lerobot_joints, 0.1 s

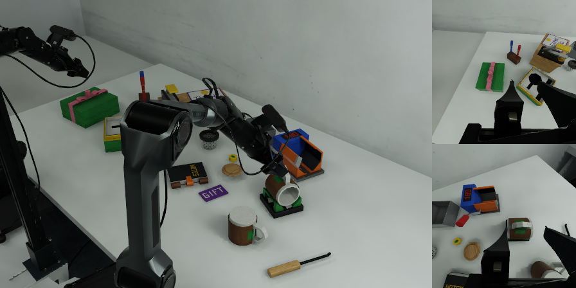R joints 18 98 -66 -45 40 76, 426 -256 140, 60 -27 -76, -43 -90 -2, 72. L joints 23 56 -46 -14 37 21, 284 379 233, 73 16 -67, 17 -98 -5, 48. Camera -274 -748 738, 60 59 -54, 70 -71 -1
{"right_j1.pos": 18.2, "right_j2.pos": 97.8, "right_j3.pos": -66.3, "right_j4.pos": -45.1, "right_j5.pos": 39.8, "right_j6.pos": 75.9, "right_grip.pos": 73, "left_j1.pos": 22.5, "left_j2.pos": 55.7, "left_j3.pos": -45.8, "left_j4.pos": -13.9, "left_j5.pos": 36.6, "left_j6.pos": 20.8, "left_grip.pos": 49}

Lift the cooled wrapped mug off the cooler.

{"right_j1.pos": 18.2, "right_j2.pos": 98.3, "right_j3.pos": -66.1, "right_j4.pos": -45.3, "right_j5.pos": 40.0, "right_j6.pos": 76.0, "right_grip.pos": 74, "left_j1.pos": 15.2, "left_j2.pos": 44.7, "left_j3.pos": -42.8, "left_j4.pos": -1.3, "left_j5.pos": 37.3, "left_j6.pos": 2.3, "left_grip.pos": 49}
